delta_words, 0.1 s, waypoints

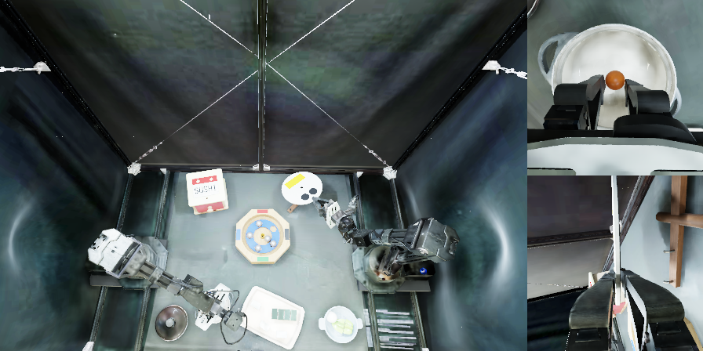R 211 1115 443, -53 32 79, 21 95 -24, 5. L -169 1196 54, -1 100 0, 51 0 86, 20. Camera 1247, 1 90 44, 100 -1 0

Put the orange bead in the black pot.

R right 1 tipleft 1 close 5 L left 8 down 22 tipaway 1 tipleft 1 close 8
